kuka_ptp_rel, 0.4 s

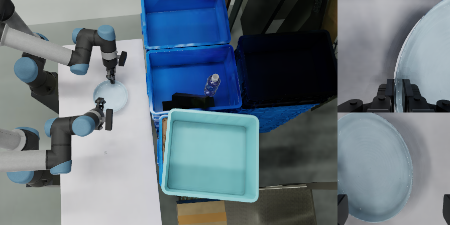R joints -179 -102 120 -113 -63 12, 402 -10 141, 7 45 -89, -16 -87 -46, 85. L joints -192 -88 122 -124 -118 -2, 435 185 52, -8 -47 -88, -15 -87 47, 8. Camera 692 -389 1435, 2 26 -97, 100 -8 0

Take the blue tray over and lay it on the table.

R: PTP_REL {A1 -1.18, A2 -1.40, A3 -1.65, A4 3.59, A5 -0.08, A6 -1.33}
L: PTP_REL {A1 -0.28, A2 1.05, A3 1.59, A4 -3.03, A5 0.71, A6 -0.29}
L: GRIP(0.2)
